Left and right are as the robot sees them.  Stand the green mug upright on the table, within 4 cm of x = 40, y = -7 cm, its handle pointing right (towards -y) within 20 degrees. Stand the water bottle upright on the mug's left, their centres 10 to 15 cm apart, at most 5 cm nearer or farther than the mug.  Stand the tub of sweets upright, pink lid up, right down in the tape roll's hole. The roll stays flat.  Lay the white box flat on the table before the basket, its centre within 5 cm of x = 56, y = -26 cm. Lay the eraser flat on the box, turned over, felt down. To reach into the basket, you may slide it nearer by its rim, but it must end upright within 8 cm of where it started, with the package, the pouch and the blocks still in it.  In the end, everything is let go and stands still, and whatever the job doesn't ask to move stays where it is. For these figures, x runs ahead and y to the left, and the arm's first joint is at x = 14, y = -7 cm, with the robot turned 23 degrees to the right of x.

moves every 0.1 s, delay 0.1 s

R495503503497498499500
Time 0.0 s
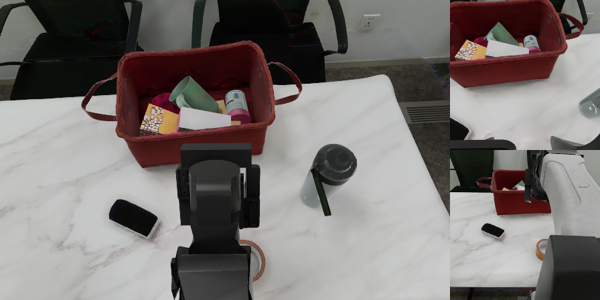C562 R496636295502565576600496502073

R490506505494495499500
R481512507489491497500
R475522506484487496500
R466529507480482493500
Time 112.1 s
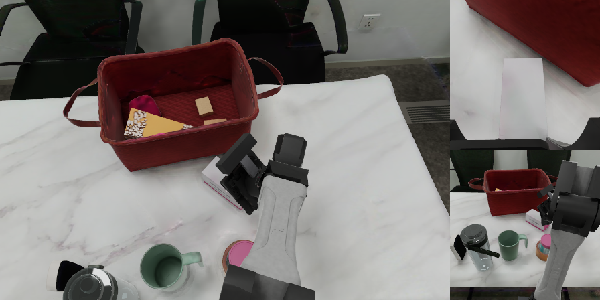C562 R511680313452578540562497579050

R500500500500500500522
hold
hold
hold
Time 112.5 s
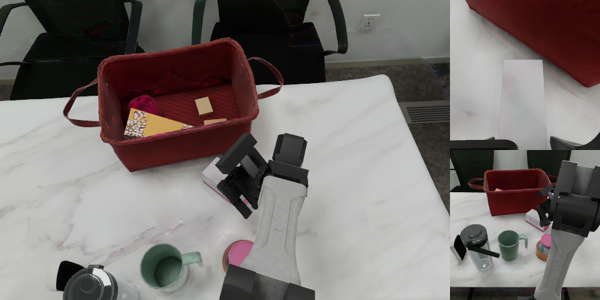C562 R511680313451578540562498579072

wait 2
R503486504502500499500
R505472507505500498500
R504456506505500498500
R503439508508499497500
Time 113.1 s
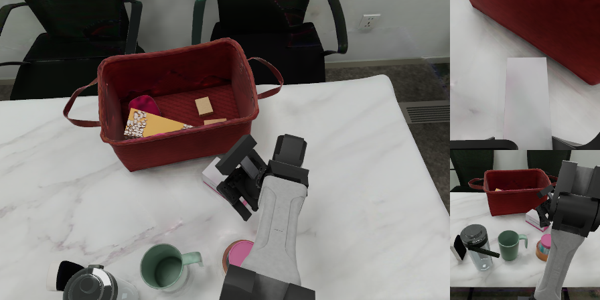C562 R511679310450579537561501579072

R483438506507496495500
R463442502505493493500
R441449494501489491500
R427455488498488490500
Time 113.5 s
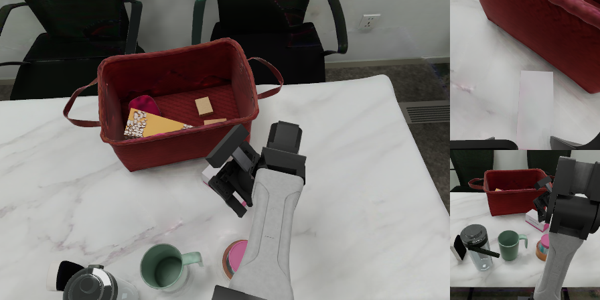C562 R501668308450581530554502584072

R427457484498489489500
R430457484499490488500
R432462485500491487500
R430468487501492487500
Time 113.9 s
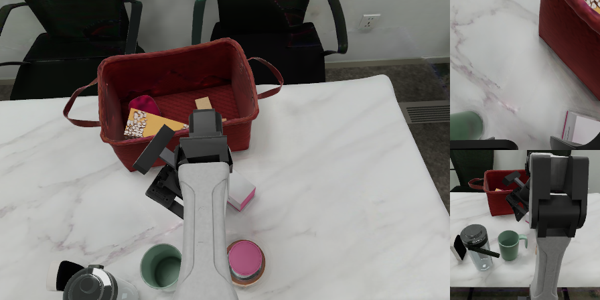C562 R475660301454588512537506593072

R429471486503493488500
R429475486504495488500
R431478480504495488500
R432478477506496489500
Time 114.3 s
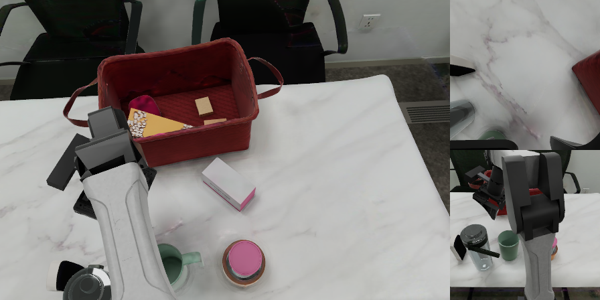C562 R450653294463593506523502597072

R437481468507494489500
R442483461507493489500
R453488457506493488500
R459491459506493489500
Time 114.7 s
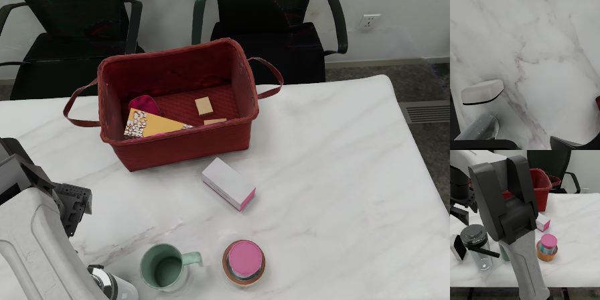C562 R429650279474596503507499600072

R469495465505494489500
R474498470505495490500
R484506482504497492500
R491513491503500493500
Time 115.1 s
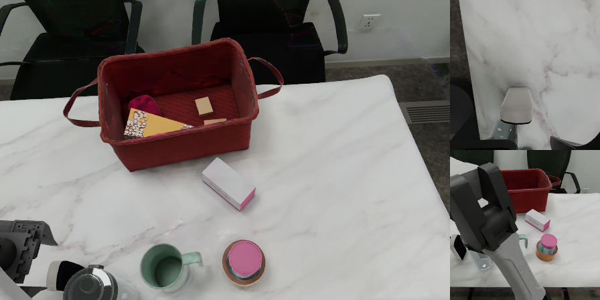C562 R420652267486599501496498600072

R497512498502502494500
R500511500501502495500
R500506500501502497500
R500502499
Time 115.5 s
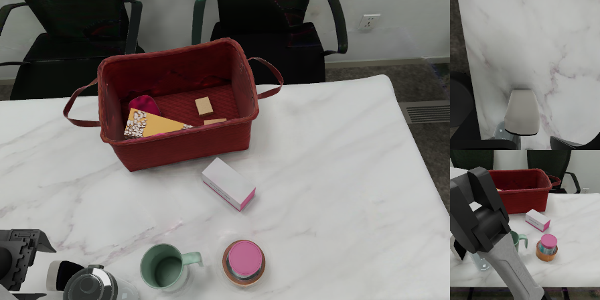C562 R420655267491600501496499600072

hold
hold
hold
hold
hold
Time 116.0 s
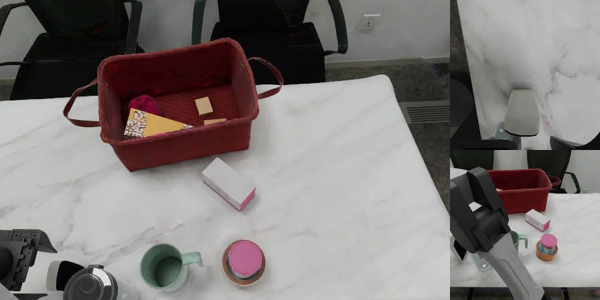C562 R420656267491600501497499600072

hold
hold
hold
hold
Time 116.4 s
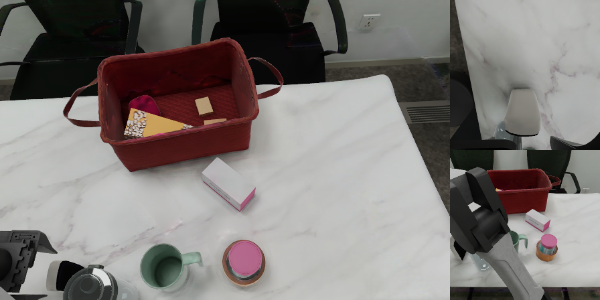C562 R420656266492600502498498600072

hold
R500506500501500498500
R499512500501501495500
R499519500500501493500
R498525501499500492500
